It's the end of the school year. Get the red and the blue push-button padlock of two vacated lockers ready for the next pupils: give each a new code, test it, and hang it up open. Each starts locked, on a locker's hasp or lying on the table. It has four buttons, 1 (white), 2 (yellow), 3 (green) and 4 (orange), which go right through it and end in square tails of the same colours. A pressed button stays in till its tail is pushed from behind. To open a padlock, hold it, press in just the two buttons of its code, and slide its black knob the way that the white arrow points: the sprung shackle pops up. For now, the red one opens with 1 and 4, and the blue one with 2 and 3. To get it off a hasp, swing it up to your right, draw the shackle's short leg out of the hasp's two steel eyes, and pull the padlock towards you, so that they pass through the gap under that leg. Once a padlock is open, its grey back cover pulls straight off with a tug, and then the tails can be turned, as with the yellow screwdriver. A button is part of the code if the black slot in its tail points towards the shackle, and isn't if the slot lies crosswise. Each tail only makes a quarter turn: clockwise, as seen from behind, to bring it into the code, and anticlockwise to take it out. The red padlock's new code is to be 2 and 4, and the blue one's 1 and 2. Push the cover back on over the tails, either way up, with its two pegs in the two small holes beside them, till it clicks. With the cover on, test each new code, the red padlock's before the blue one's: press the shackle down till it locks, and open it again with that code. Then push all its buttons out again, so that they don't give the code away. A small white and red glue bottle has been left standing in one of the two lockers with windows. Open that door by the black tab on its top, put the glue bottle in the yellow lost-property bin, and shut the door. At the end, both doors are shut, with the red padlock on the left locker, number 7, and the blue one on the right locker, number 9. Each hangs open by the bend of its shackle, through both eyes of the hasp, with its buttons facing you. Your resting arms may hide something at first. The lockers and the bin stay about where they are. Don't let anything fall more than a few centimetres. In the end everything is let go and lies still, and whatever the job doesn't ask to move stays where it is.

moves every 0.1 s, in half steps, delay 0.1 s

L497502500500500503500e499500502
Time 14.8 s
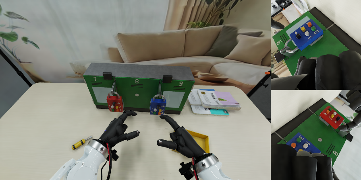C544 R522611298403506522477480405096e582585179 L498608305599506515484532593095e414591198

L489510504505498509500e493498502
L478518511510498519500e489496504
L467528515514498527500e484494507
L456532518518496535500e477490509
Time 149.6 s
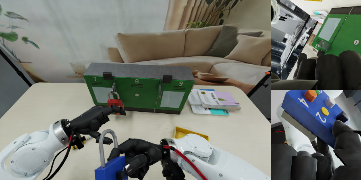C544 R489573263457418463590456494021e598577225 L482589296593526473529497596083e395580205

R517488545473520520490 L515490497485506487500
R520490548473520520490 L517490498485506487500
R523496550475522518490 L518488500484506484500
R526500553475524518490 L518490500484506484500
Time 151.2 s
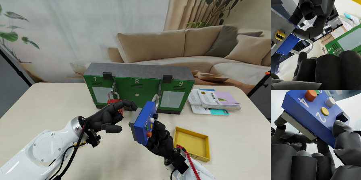C544 R510579295493407535591479464021e593584209 L494581295590481460543520588078e402585212

R511508512493506502490 L507498501497502497500
R511508512493506502490 L508498499495502496500
R511508509495506503490 L507500498
R508504506 L507500498
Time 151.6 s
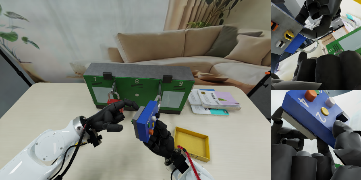C544 R511580297495408539590478462021e593584208 L495580296589479460544521587078e403586212

R505502504 L504500498
R503500503
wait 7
L515494494500500497500
L529490487
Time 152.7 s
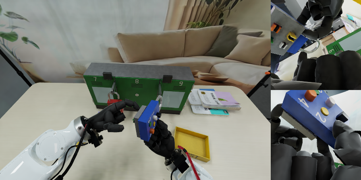C544 R512581298497409540589479460021e592584207 L496580295589478460545521587078e404586212

L537488484500502497500
L535490482500504497500
L520490491500502497476
L506490499500500497476
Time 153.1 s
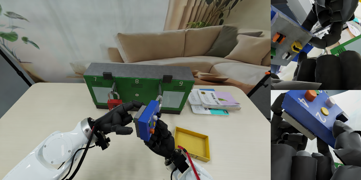C544 R512581298497409540589479460021e592584207 L502578292588476458546521586070e406588212

L500494503500500500460
L499496502500500500460
L499498502500500500460
L500498500500498500460
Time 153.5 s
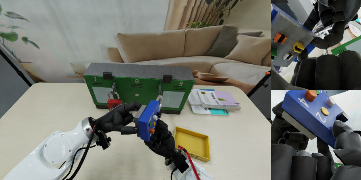C544 R512581298497409540589479460021e592584207 L503577292588476458547521586054e407588212

hold
L490500502
L482502506
L473506514
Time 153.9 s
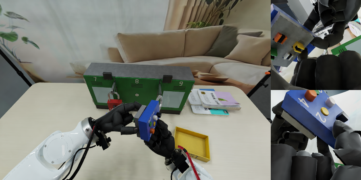C544 R512581298497409540589479460021e592584207 L502577292588476458546521586054e406588212

L470506517
L474506515
L478506511
L481506510
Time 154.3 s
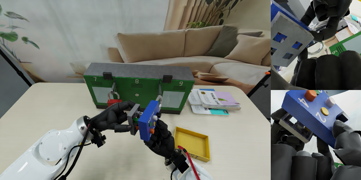C544 R512581298497409540589479460021e592584207 L497578295588476459546521586054e405587213

L482504509
L484504510
L484504510
L485502509
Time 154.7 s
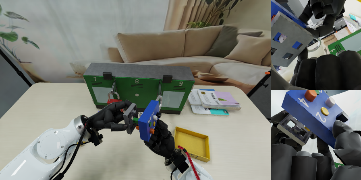C544 R512581298497409540589479460021e592584207 L495579296588476459546521586054e404586213

L491500505
L495500503
L496500502
hold
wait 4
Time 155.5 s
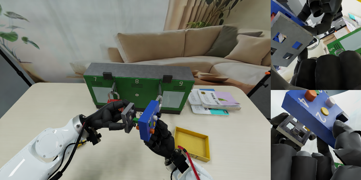C544 R512581298497409540589479460021e592584207 L493580297588476459546521586054e404586214

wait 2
L496522502510504513490
L490542502519506524490
L488550505521506528490
L491550505521508531490
